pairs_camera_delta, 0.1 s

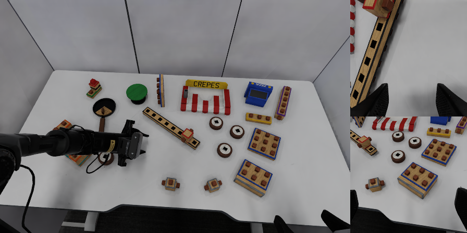R 260 210 424, -15 -39 91, 99 -4 15, 99. L -108 91 708, 61 12 79, -19 98 -1, 48. Camera 695, 0 -56 -83

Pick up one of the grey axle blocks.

R: position x=+0 y=+0 z=+0 | L: position x=+18 y=+23 z=-20 rotation rx=-9.7 ry=+9.0 rz=-3.6
